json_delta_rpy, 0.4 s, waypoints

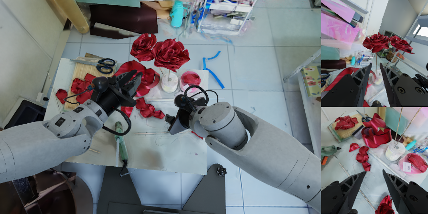R 485 20 67, 37 45 -81, 77 -63 0, 51. L 557 142 172, 84 -50 -21, -42 -84 34, 27. Camera 269 41 734, 32 3 -95, 11 -99 1

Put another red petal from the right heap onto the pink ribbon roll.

{"right": {"position": {"x": -11.7, "y": 9.9, "z": -7.7}, "rotation": {"roll": 0.0, "pitch": 0.1, "yaw": 5.0}, "grip": 0.61}, "left": {"position": {"x": 0.0, "y": 0.0, "z": -0.1}, "grip": 0.34}}
